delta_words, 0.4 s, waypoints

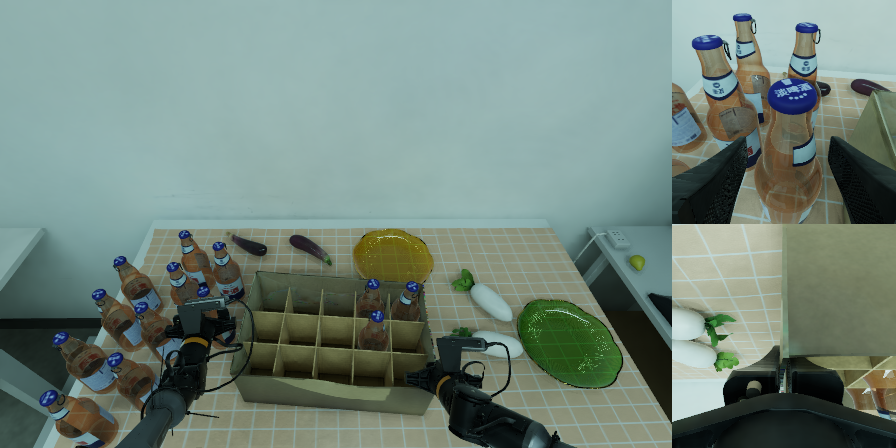R 216 757 323, 3 77 63, -100 0 5, 4. L -292 734 453, -14 38 91, 99 0 16, 64. Camera 905, 1 71 71, 100 -1 0

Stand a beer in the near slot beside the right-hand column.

R right 0 tipaway 0 close 4 L left 2 down 1 away 15 tipaway 1 close 40
